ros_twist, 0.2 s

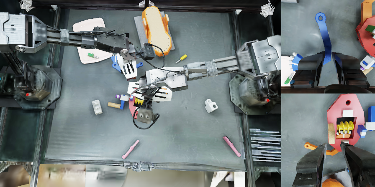R -58 -14 115, 0 -1 -100, 18 98 -1, 25. L 71 85 64, 1 -2 -100, -95 -31 0, 13. Camera -284 22 937, 28 0 -96, 2 -100 1

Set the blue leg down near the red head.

right_twist: {linear: {x: 0.000, y: 0.000, z: 0.000}, angular: {x: 0.00, y: 0.00, z: 0.00}}
right_gripper: {position: 0.025}
left_twist: {linear: {x: 0.002, y: 0.000, z: -0.063}, angular: {x: 0.10, y: 0.02, z: 0.00}}
left_gripper: {position: 0.000}
